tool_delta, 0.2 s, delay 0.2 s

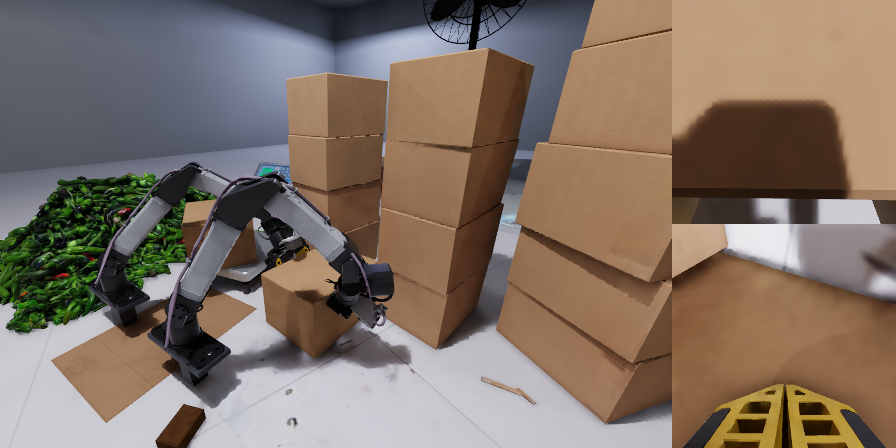R 29 493 649, -1 76 65, -58 52 -63, 0. L -137 474 811, 52 74 -44, -66 2 -75, 93. Camera 615, 0 36 93, 100 0 0

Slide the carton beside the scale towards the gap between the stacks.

R477473512505493501500 L554493514492507509501
